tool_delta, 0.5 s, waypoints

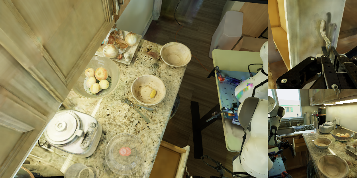R 311 1084 -8, -84 50 21, 47 87 -16, 11. Camera 961, 0 89 46, 100 0 0

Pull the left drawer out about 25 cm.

R494519467501500504489
